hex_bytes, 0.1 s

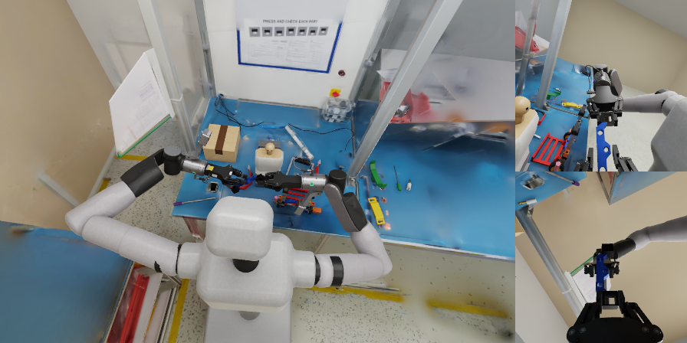R 26 870 497, -99 8 10, -13 -43 -90, 23. L -42 889 512, 97 16 -21, -14 -38 -91, 29. Camera 1173, 1 85 52, 100 -1 0

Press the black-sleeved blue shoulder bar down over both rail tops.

800800800800800800FFF7FF801827800800800921
